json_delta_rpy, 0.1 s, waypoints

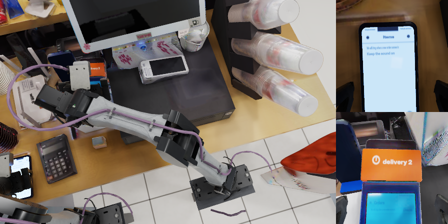R 401 107 220, 78 -17 -60, -20 -98 1, 89. L 219 442 40, 41 -4 -91, -7 -100 1, 82. Camera -26 -26 963, 33 -10 -94, -28 -96 0

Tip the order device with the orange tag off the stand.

{"right": {"position": {"x": 10.8, "y": 2.5, "z": -25.1}, "rotation": {"roll": 0.0, "pitch": 0.3, "yaw": 0.2}}, "left": {"position": {"x": 0.2, "y": 0.1, "z": 0.2}, "rotation": {"roll": -0.1, "pitch": 0.6, "yaw": 0.4}, "grip": 0.91}}
